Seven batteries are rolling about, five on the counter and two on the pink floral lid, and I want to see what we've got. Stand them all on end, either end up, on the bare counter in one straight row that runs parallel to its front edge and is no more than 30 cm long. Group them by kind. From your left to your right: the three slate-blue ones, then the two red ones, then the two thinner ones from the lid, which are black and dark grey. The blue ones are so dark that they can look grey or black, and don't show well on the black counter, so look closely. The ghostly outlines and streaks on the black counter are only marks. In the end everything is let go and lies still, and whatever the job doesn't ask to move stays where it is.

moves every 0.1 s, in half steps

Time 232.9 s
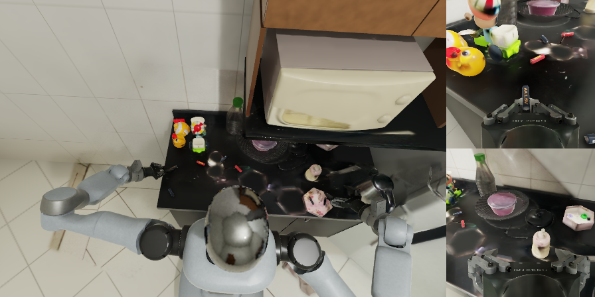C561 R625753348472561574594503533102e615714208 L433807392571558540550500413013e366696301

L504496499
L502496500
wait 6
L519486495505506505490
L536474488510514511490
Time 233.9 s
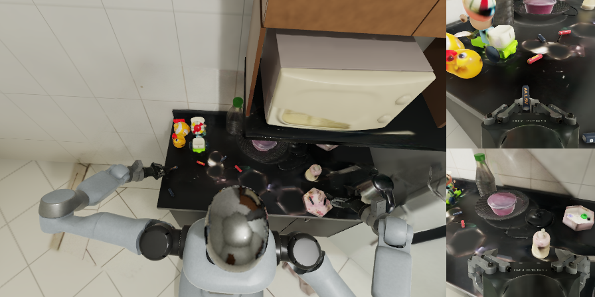C561 R625753348472561574594503533102e615714208 L435805391570560539546503411013e366696299

L560468484522532523490
L568476481533546537490
L574476482537552540490
L573480478537554538490
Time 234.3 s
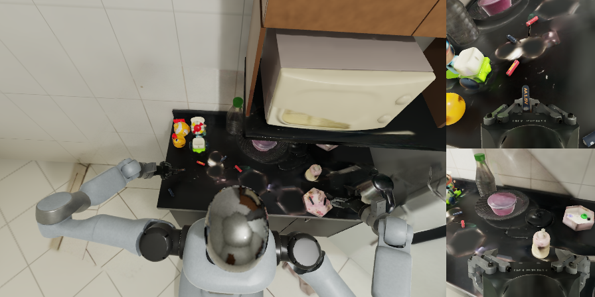C561 R625753348472561574594503533102e615714208 L447802387563571531509533406013e366696297

L573482476535554539490
L571486476535554541490
L573486476535554541490
L575488473533554541490
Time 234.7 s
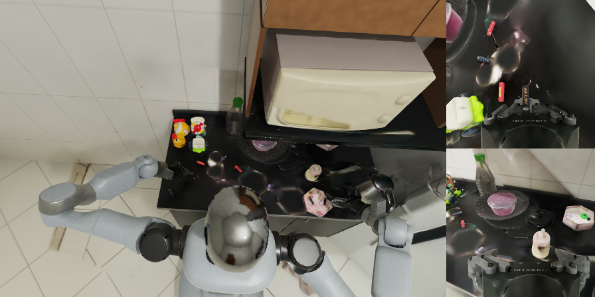C561 R625753348472561574594503533102e615714208 L459800383550582529461551423013e368690305

L574490471533554541490
L574494469535556541490
L572498468533556541490
L571500464531554541490
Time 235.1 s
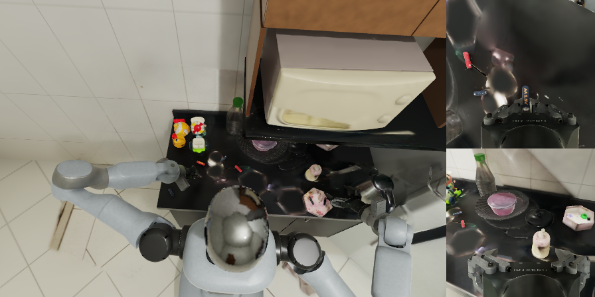C561 R625753348472561574594503533102e615714208 L472799380534587535421547461013e379680325

L569502464534554543490
L569506462534556543490
L567508462532556543490
L563510465532554543490
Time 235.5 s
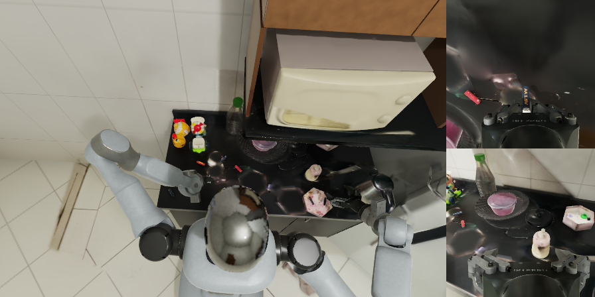C561 R625753348472561574594503533102e615714208 L485799375522585548402521507013e405672349

L565516467527546538490e656516594
L567524464522540533490e644542573
L553526475511522516490
L536526484503508504490
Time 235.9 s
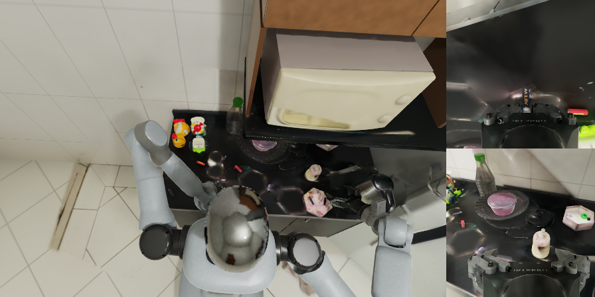C561 R625753348472561574594503533102e615714208 L497803370518582554405501531013e430677363

L513520496e491552510
L508516497e468556503
L499510496498498500517
L502502498500498500517
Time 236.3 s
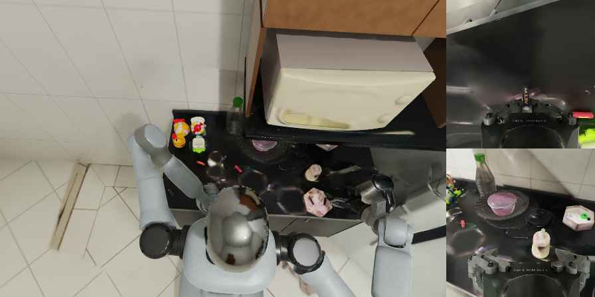C561 R625753348472561574594503533102e615714208 L498805370518582555405500531020e428684364

L500500498500500500513e477522498
Le477522496
L497504496
hold
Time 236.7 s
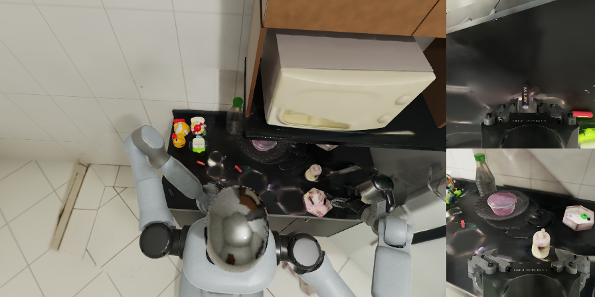C561 R625753348472561574594503533102e615714208 L498805370518582555405500531028e424686363

hold
L498486490
L495470483
L492434503504510499500e430470467
L490410526506520497500e393444441
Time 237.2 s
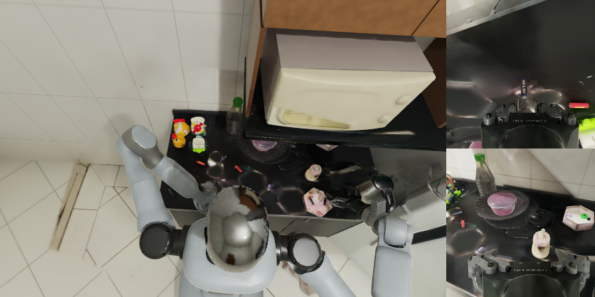C561 R625753348472561574594503533102e615714208 L497796370521581555407500536028e417681359

L493418566509528494500
L494438594513534494500
L485482616513532494500
L488518622513532494500
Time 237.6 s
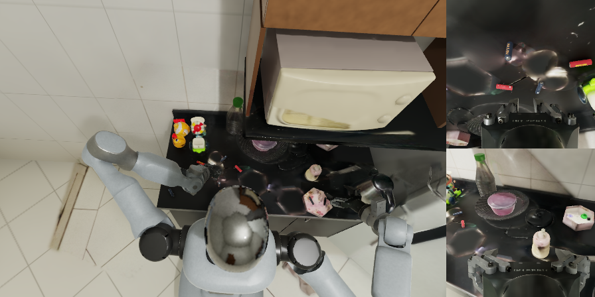C561 R625753348472561574594503533102e615714208 L499786387541575553420502560028e399672346

L484546608512528496500
L485558592508524497500
L488554561504512499500
L491540542
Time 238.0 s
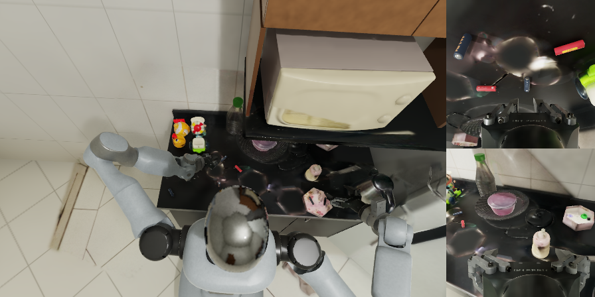C561 R625753348472561574594503533102e615714208 L497795402550571550430500571028e399676347

L500520514e501520508
L499504506e494510499
L498500502
hold
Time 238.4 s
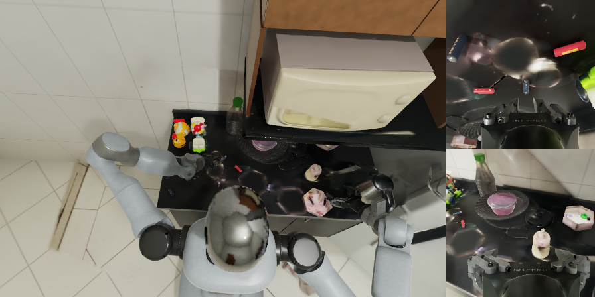C561 R625753348472561574594503533102e615714208 L498798404550571550430500571028e399678348

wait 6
L510522512
L522544523
L525554528500498500500
L523552531
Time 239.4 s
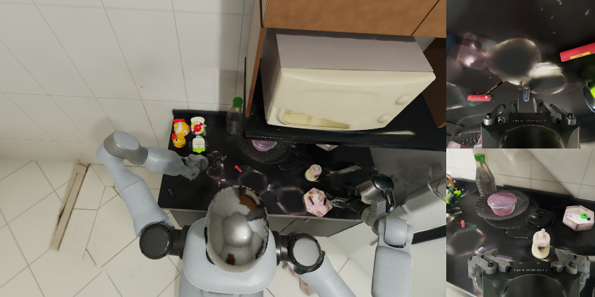C561 R625753348472561574594503533102e615714208 L502806408550571550429500571028e405684354

L518540523
L513528518
L510516512
L507510507
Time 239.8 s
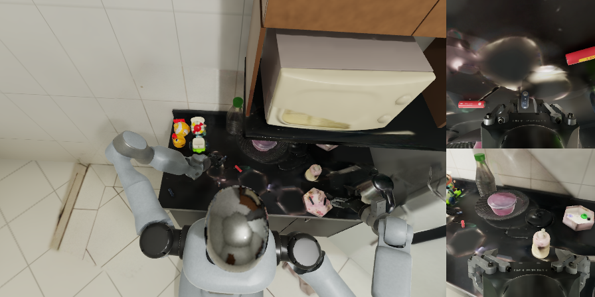C561 R625753348472561574594503533102e615714208 L504811411550571551429499570028e409689357

L504506501500498498473
L502508498498498500473
L499508496498500500483
L497506496498500500489
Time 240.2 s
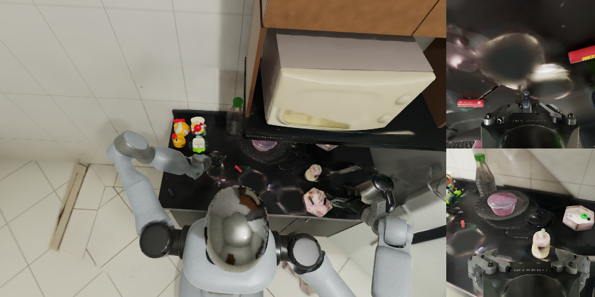C561 R625753348472561574594503533102e615714208 L505811412550570551428500570013e410689357

L497486496498500500489
L497466496498500502489
L502470498
L504486499
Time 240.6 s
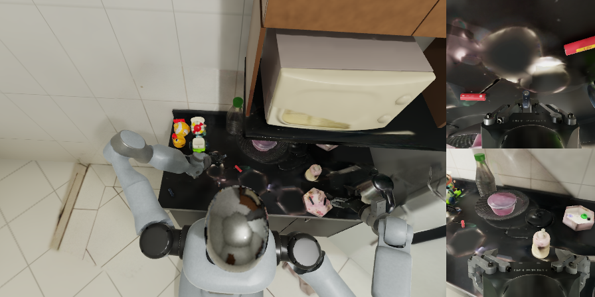C561 R625753348472561574594503533102e615714208 L504808411549571550428500570013e409686356

hold
hold
hold
L496484488491492497490
L492472475481486497490
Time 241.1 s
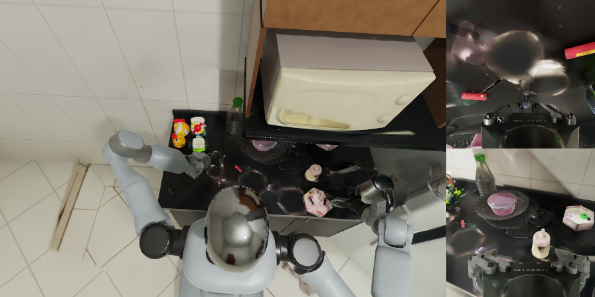C561 R625753348472561574594503533102e615714208 L503807410548573549426502568013e408685355

L492470465464474494490
L491476459450462492490
L491478461448458492490
L490480463448458492490
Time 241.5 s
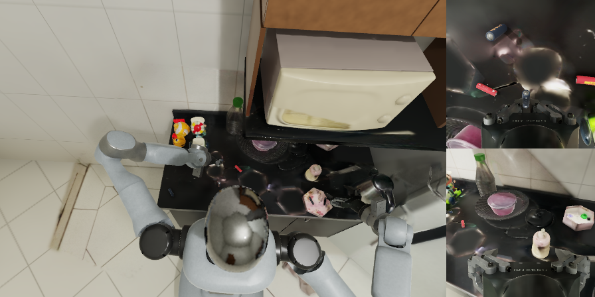C561 R625753348472561574594503533102e615714208 L500803401540585533412525541013e403681352

L486486464446456493490
L485488468446456495490
L485490470446456495490
L483490472448456494490
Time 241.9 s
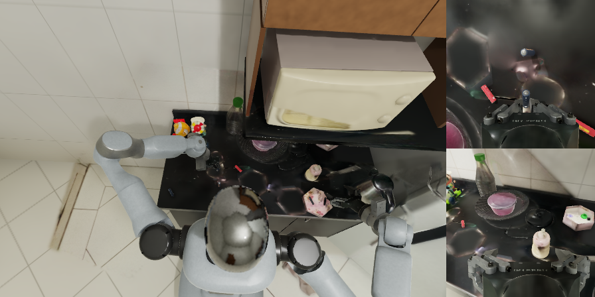C561 R625753348472561574594503533102e615714208 L497801389537593504408537491013e402681351

L483496470448456494490
L482500466446456493490
L480502467444456493490
L479504469446454495490
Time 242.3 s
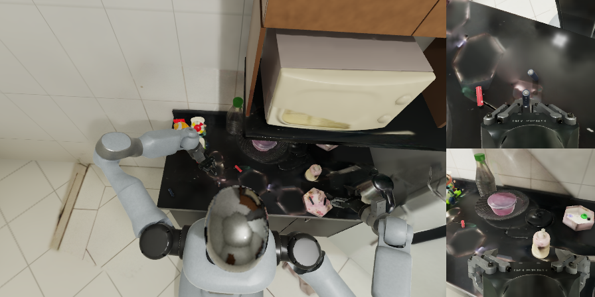C561 R625753348472561574594503533102e615714208 L494801380545587479420529447013e400684350

L479508469447454497490
L478514465444456495490e483546493
L476522465451462496490e480546491
L478526465459466497490
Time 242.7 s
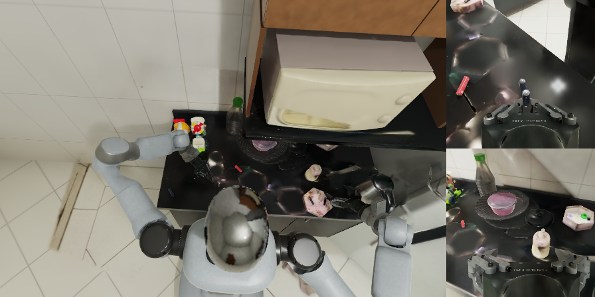C561 R625753348472561574594503533102e615714208 L490803372557573463441505419013e397692349

L486526474478482500490
L485528482494494501490
L497518492
L497514492e510494509
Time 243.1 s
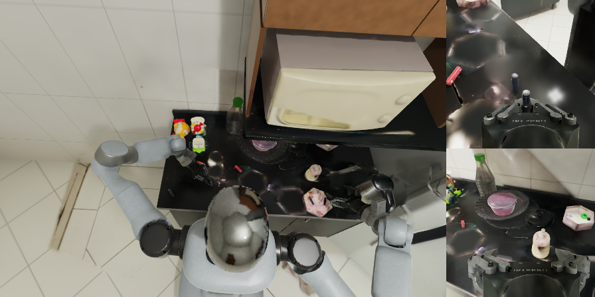C561 R625753348472561574594503533102e615714208 L488807369560571462446500416013e395695348

L499506496500500500517e514488510
L498502500500502502517
L500500500500500500513
hold
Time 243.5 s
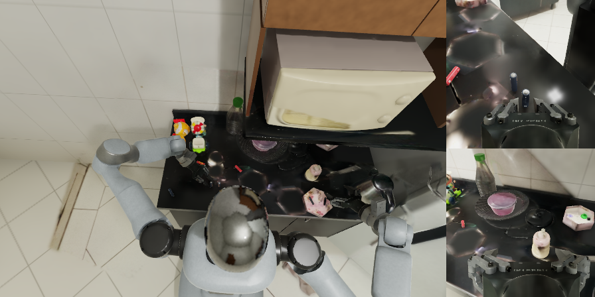C561 R625753348472561574594503533102e615714208 L488808368559571462446500416028e397693349

hold
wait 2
L493486505
L484472511
L453458508509506515500
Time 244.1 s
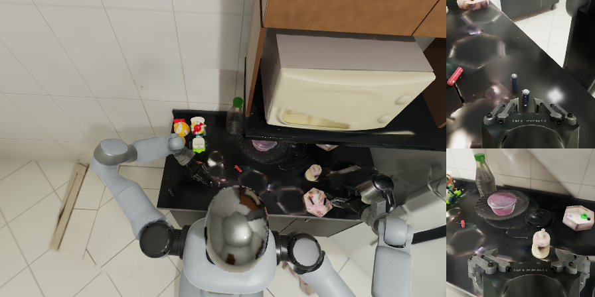C561 R625753348472561574594503533102e615714208 L487805369560571462446500416028e396692348

L427452498517512528500
L416452484529520538500
L410466469536526547500
L413470456540528546500
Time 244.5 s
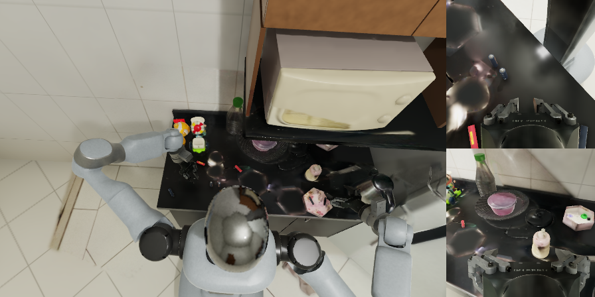C561 R625753348472561574594503533102e615714208 L465796369527593477434500425028e389675337

L413474452542528546500
L412482448544528543500
L414488445545528541500e463480437
L420500445540524534500e464498443
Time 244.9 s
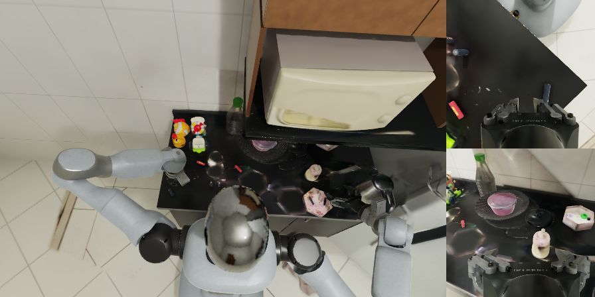C561 R625753348472561574594503533102e615714208 L444793363493599510421501438028e383668325

L428508445537522528500
L451516460521514517500
L478524467503506504500
L489514496
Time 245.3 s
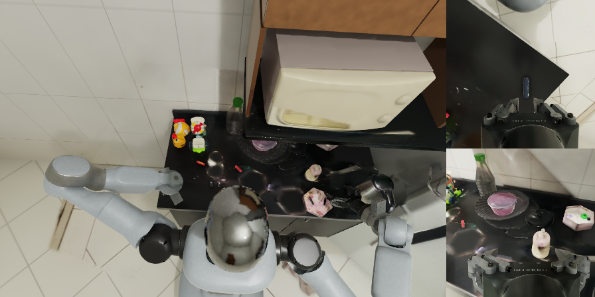C561 R625753348472561574594503533102e615714208 L435796357484596524416500445028e379668320

L495506497
hold
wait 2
L498526502
L497550505
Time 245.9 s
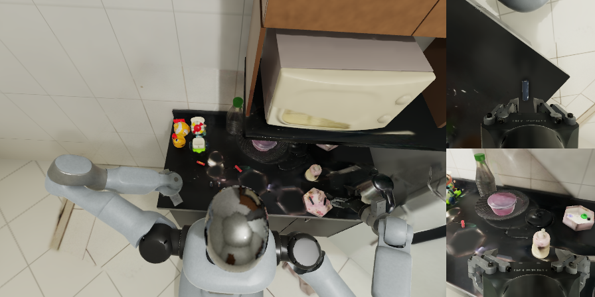C561 R625753348472561574594503533102e615714208 L435800357485596524416500445028e380670322

L495558505
L495558507500498502500
L495546507e504540526
L497532507e495536509
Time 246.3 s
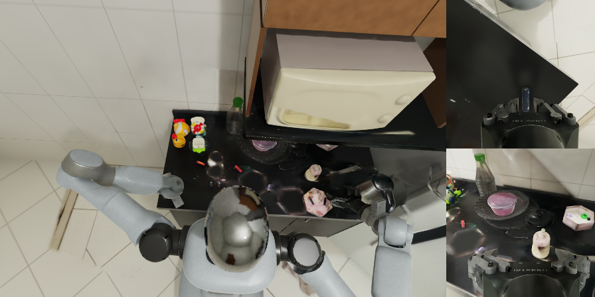C561 R625753348472561574594503533102e615714208 L434810357484596524416500445028e382676329

L498520502
L498512502
L499508504500500500473
L498504502500500500473
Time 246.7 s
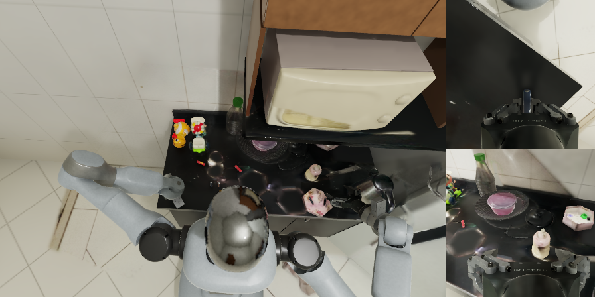C561 R625753348472561574594503533102e615714208 L435812358484596525417501445015e382678330

L500500500500500500484
L500500500500500500489
L500500500500500500489
L500500500500500500489
L500494500
L500488500
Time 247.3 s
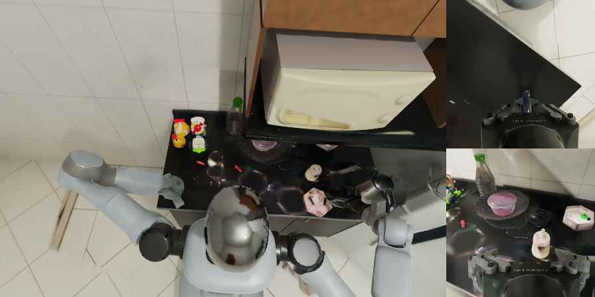C561 R625753348472561574594503533102e615714208 L435811358484596525417501445013e381678329

L500476500
L500468498e478500467
L500480500e484504474
L502492502
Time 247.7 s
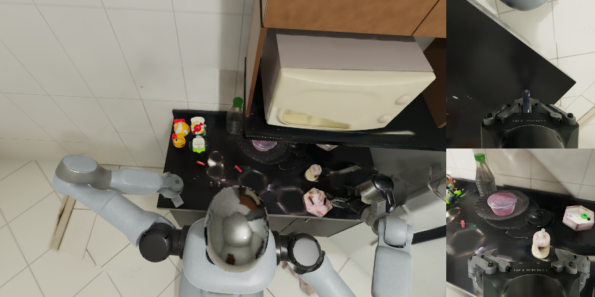C561 R625753348472561574594503533102e615714208 L435807357484596524417500445013e379678325

L500498502
L500498502
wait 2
L515486504491494493490
L530470507482486487490
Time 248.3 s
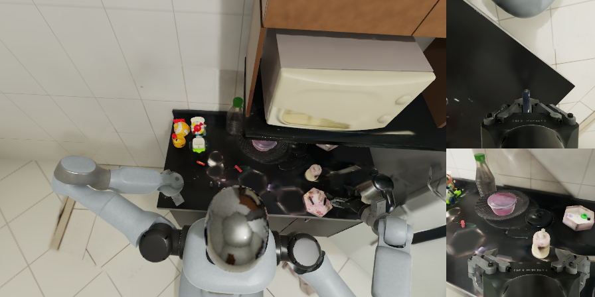C561 R625753348472561574594503533102e615714208 L437805356487598518419499442013e378678324

L545468527471474472490
L551476528457464461490
L547480541458458454490
L545486541460458452490
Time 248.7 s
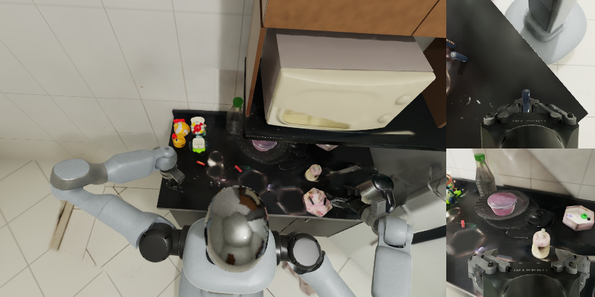C561 R625753348472561574594503533102e615714208 L448800358512599490432500426013e376680321

L546494535463458449490
L544496535467456449490
L546500531470458444490
L546502533474458441490
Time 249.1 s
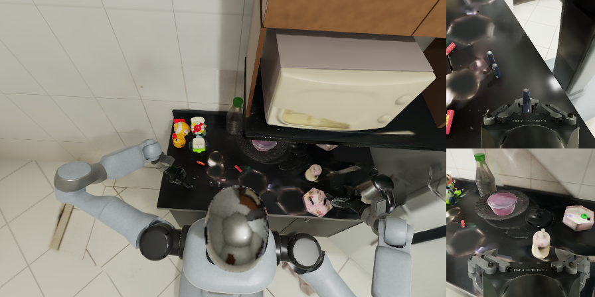C561 R625753348472561574594503533102e615714208 L463798363561575475461501408013e375689321

L543508529478458441490
L543512527482458440490
L544520523486462443490
L544528521491468449490
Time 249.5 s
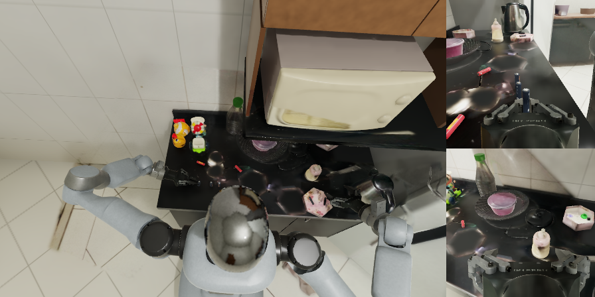C561 R625753348472561574594503533102e615714208 L474799368593537490489501401013e376700324

L533530515495482470490
L518536509497494494490
L512520512
L507514505
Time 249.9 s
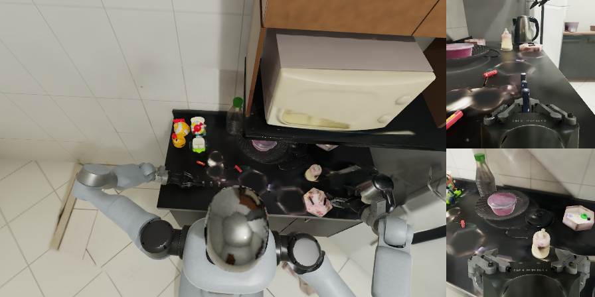C561 R625753348472561574594503533102e615714208 L478804369595529495494500400013e379706330

L500506502500500500517
L501500504502500500517e508492511
L501498504502500500514e506492511
L500500502500500500505
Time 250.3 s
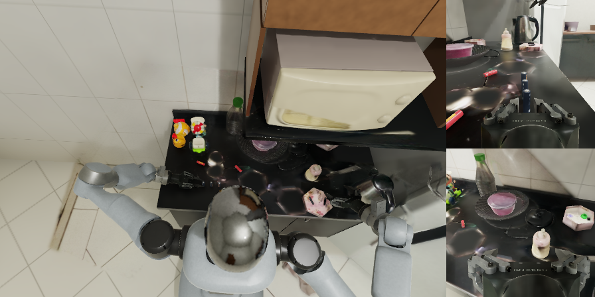C561 R625753348472561574594503533102e615714208 L478805369595529495494500400028e380706331

hold
hold
hold
hold
R483508507500500500485 L486492500
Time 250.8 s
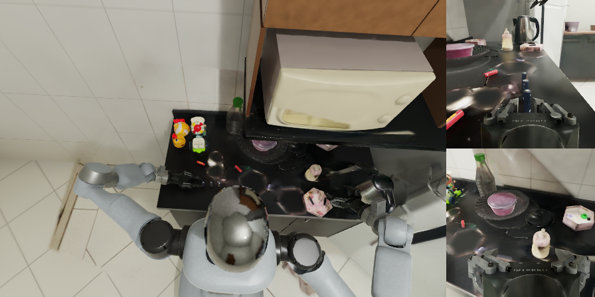C561 R624754348472561575594503533100e615714208 L478804369596529494494500400029e380705330

R468516514500498500485 L470482501
R427530526500492502475e515472508 L436466507
R403542539502490500482e527464516 L412454509
R382556536498484500475 L396452511
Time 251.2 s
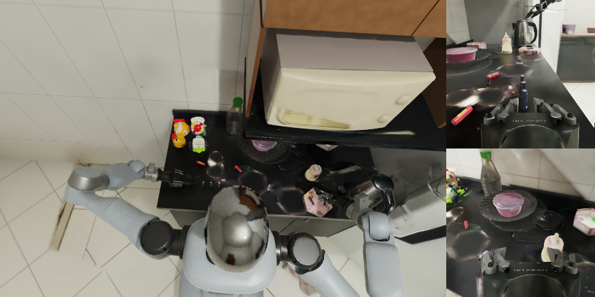C561 R611760354470560574593502536072e619710211 L464797369596529494494500400029e375702323

R378554537500482502483 L392454512
R383552542502482502475 L389456513
R383552540502482502483e567484572 L389454515
R383552540500482500475e574478589 L399458515
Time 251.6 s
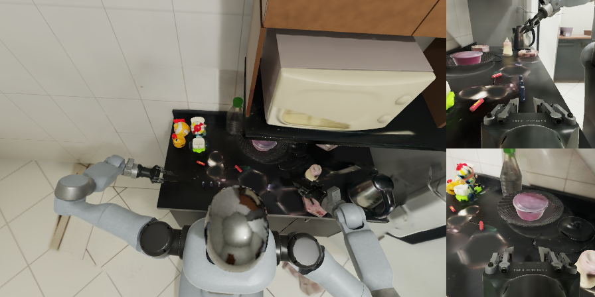C561 R589771363462559571589501546043e630709223 L442787370596529494494499400029e370699314

R382558536498480500482 L409464515
R383554538500480502489 L435474513
R387556539500482502500 L455482512
R391558539500484500500 L479490506
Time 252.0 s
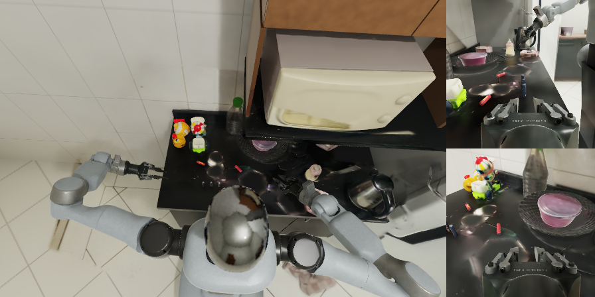C561 R566782373453557567583501556029e644704252 L430782372595530495495500400029e369698311

R393562536500482498500 L492496501
R393564536500482498500
R396570536500482498500
R406570530498484498500
